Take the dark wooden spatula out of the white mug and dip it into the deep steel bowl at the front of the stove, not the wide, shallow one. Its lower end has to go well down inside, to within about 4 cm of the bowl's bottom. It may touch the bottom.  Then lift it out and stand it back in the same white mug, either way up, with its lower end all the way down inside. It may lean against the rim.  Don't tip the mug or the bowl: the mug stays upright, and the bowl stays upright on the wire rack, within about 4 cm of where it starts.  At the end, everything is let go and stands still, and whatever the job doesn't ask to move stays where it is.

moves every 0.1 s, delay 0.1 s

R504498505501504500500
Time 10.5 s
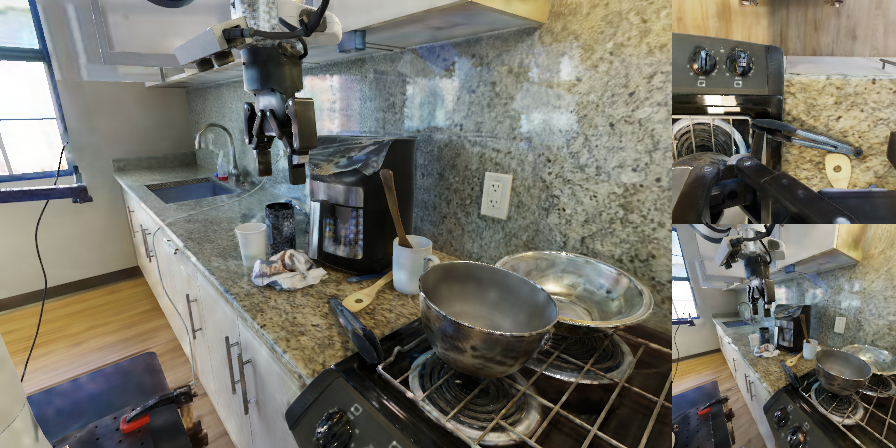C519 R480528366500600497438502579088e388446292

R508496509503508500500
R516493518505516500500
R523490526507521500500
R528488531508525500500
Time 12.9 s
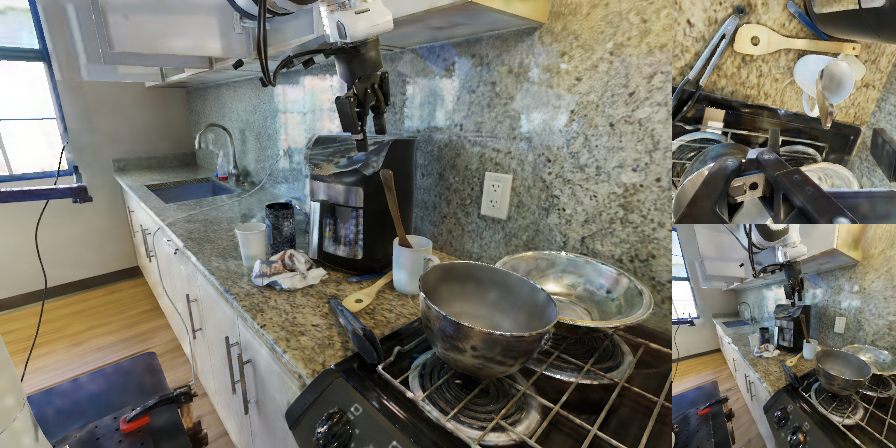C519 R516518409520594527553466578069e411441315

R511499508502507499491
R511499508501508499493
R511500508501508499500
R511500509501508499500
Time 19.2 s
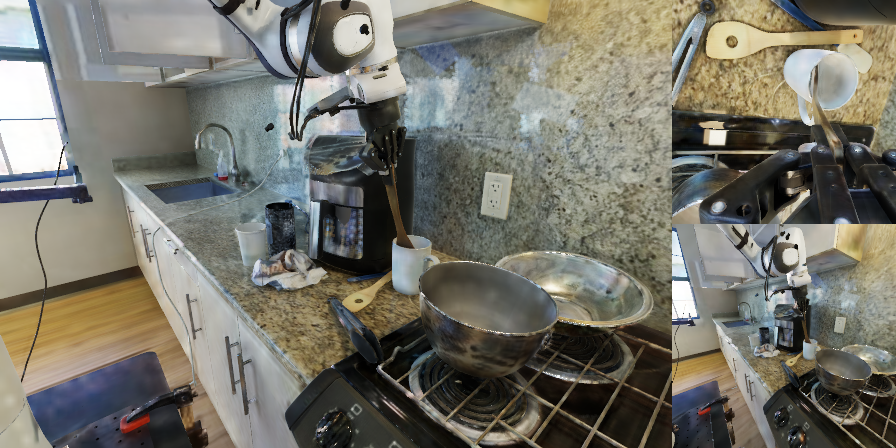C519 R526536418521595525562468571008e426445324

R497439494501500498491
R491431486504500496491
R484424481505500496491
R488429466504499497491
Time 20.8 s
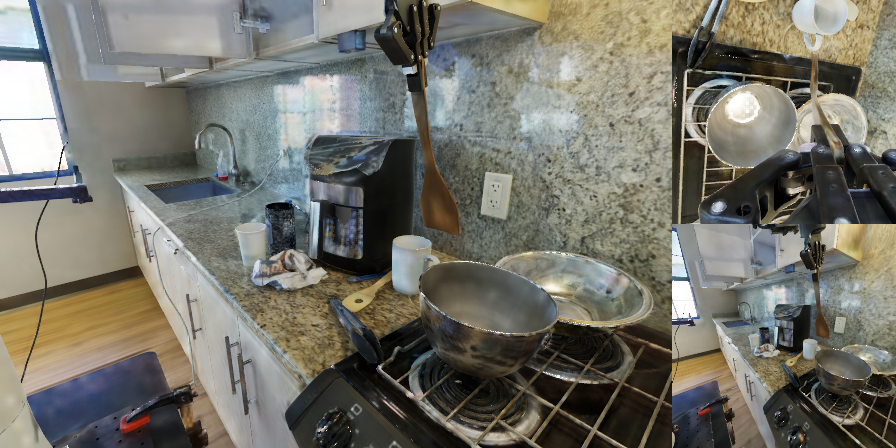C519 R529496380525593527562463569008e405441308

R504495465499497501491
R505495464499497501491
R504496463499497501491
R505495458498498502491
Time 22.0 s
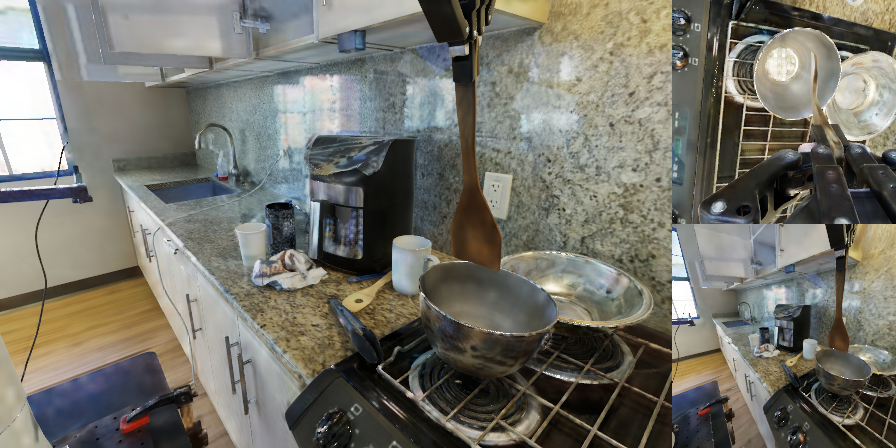C519 R534495346521594525563467570008e402442303

R504502490
R504503491
R504504492
R504505492
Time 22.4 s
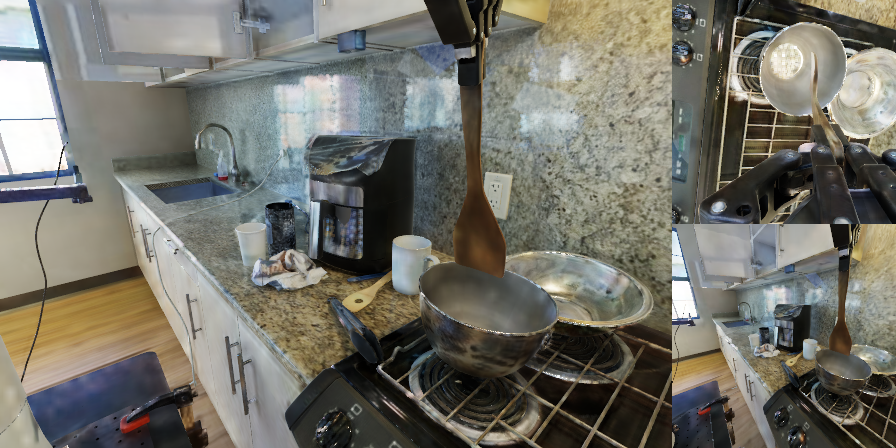C519 R534496343521595525563468571008e402442303

R505505492
R505503493
R506501496
R506499498
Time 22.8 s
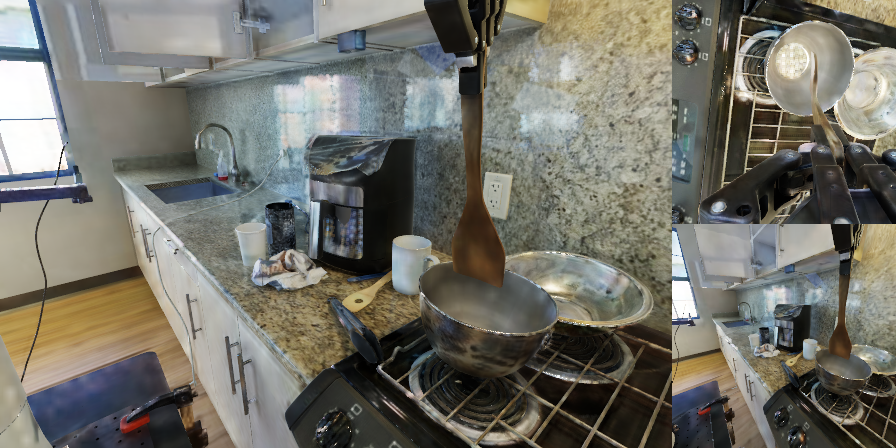C519 R534498341520595524563469571008e402442303

R506497499
R506497499
R506497499
R506497500
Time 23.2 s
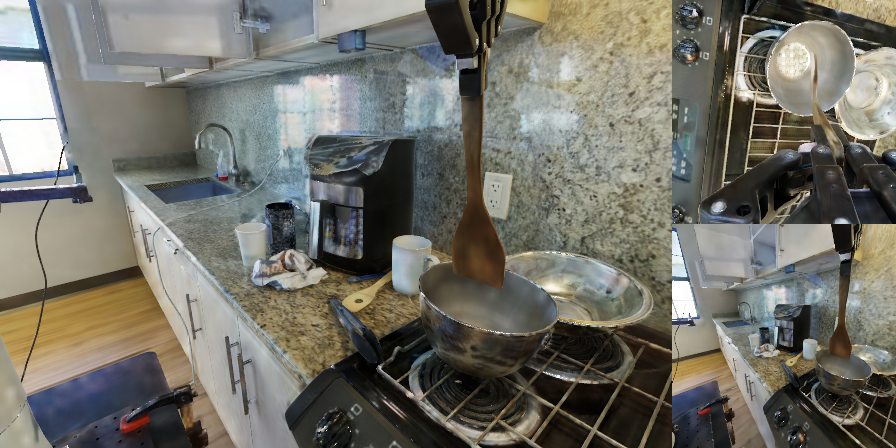C519 R534499341520595524563469571008e402442303

R505497501
R504498502
R503498502
R503499502
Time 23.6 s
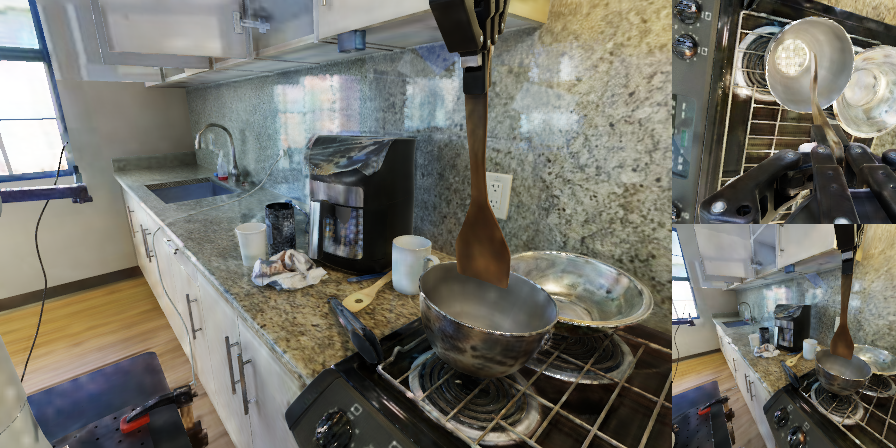C519 R534498341521595524562468572008e402442303

R503499501
R502500501
hold
hold
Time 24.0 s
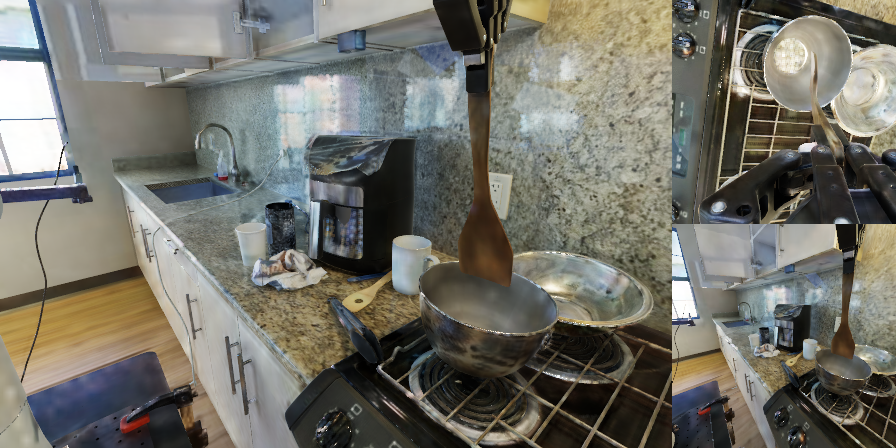C519 R535498341521595524562468572008e403442303

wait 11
R499510502
R499520505
R500535507
R502546509
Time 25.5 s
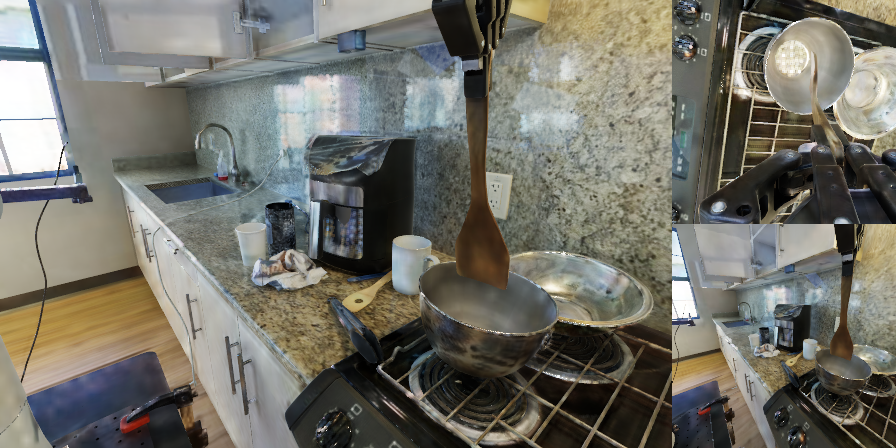C519 R535501342519595524562469572008e404441304

R504549509
R503549507
R503545505
R502539503
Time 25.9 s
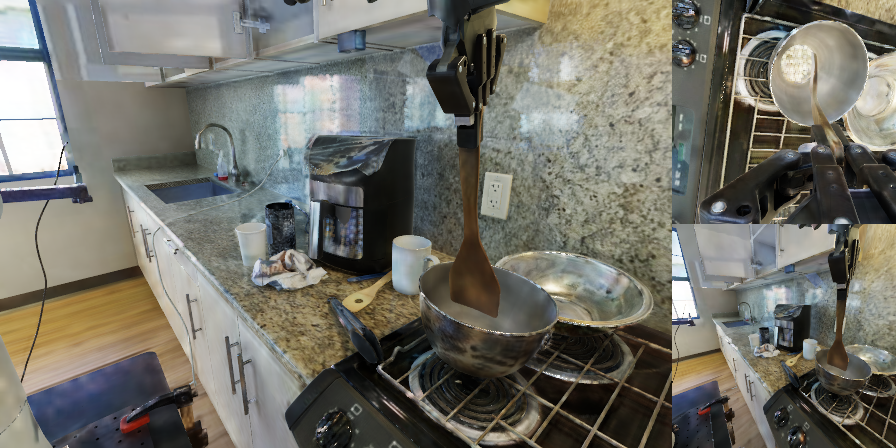C519 R535513344519595524562470572008e405441304

R501532502
R501523502
R501518502
R502516502
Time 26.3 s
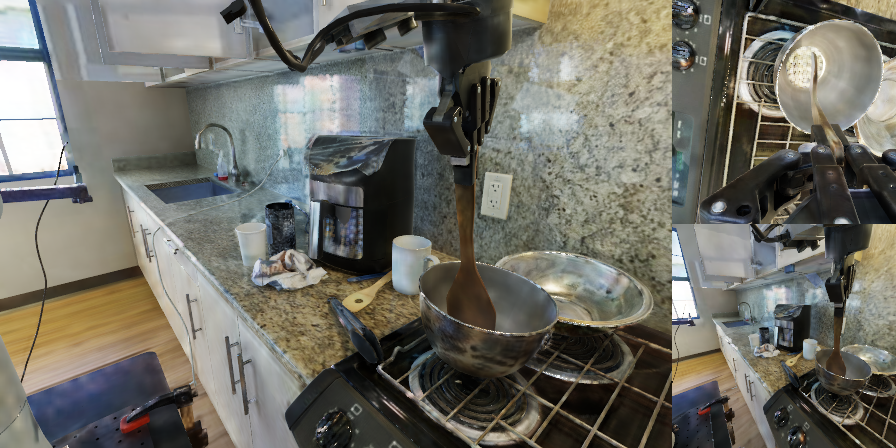C519 R535522344519595523563470572008e406441305

R502515502
R502515502
R502515502
R502514502
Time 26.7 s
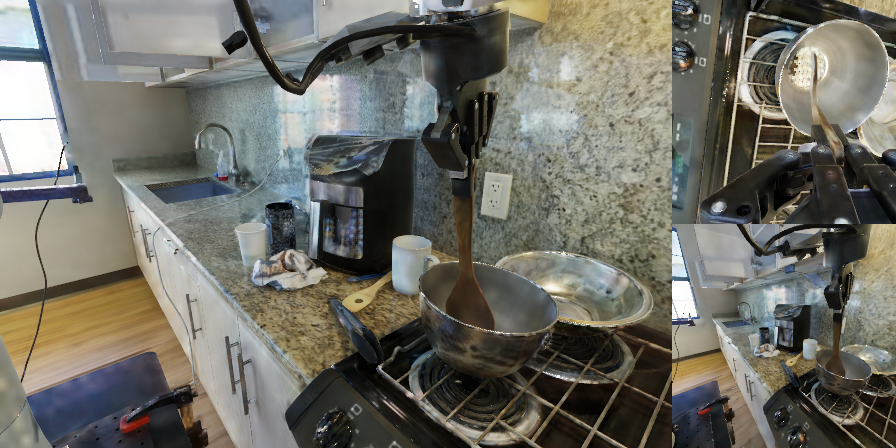C519 R535525344519595524563470572008e407441305

R502514502
R502512502
R502509502
R502506502
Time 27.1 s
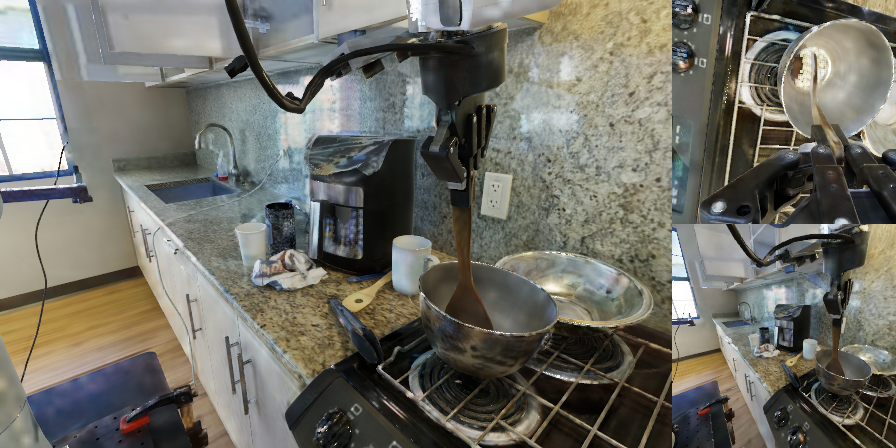C519 R535528344519595524563470572008e407441305

R502504502
R502503502
R501503502
R501502501
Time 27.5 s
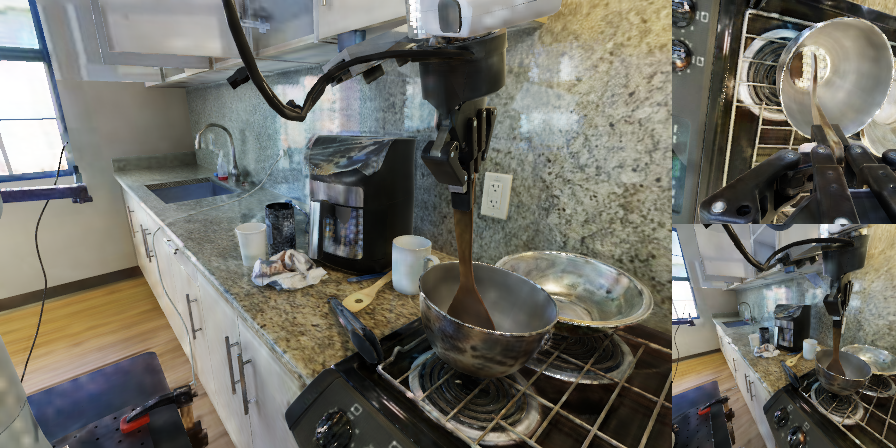C519 R535529344520595524562469572008e408441305

R500501500
hold
hold
hold
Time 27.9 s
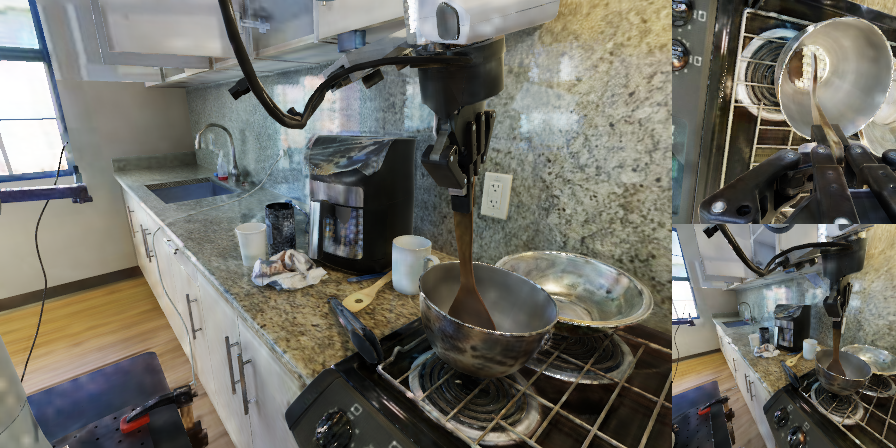C519 R536530344521595524562468572008e408441305

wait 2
R500488500
R500476500
R500454500
R498437500
